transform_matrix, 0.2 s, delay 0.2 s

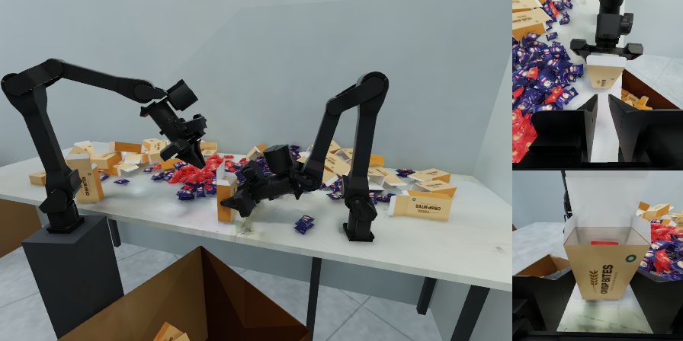R 69 -48 69, 19 92 -35, 98 -20 -1, 66. L 85 30 164, -6 -58 -81, -100 10 1, 16. Camera -599 -159 405, 94 4 -35, 5 -100 0
right matrix: 0.076 0.980 0.185 0.069 0.343 -0.200 0.918 -0.048 0.936 -0.006 -0.351 0.069; gripper: 0.066
left matrix: -0.075 -0.995 -0.062 0.085 -0.808 0.097 -0.581 0.030 0.584 0.006 -0.812 0.164; gripper: 0.016

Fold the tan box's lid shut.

right matrix: 0.081 0.980 0.181 0.069 0.334 -0.198 0.921 -0.048 0.939 -0.014 -0.343 0.063; gripper: 0.063
left matrix: -0.078 -0.995 -0.061 0.085 -0.808 0.099 -0.581 0.030 0.585 0.004 -0.811 0.164; gripper: 0.017
